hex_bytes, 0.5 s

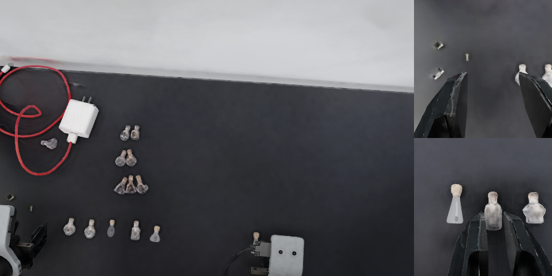R 115 750 14, 6 81 59, 100 -1 -8, 16. L -294 695 56, 5 79 61, 100 -1 -7, 45. Camera 763, 0 96 29, 100 0 0

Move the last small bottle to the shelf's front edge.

8117F680780B81C814AC48008008008008008006E7
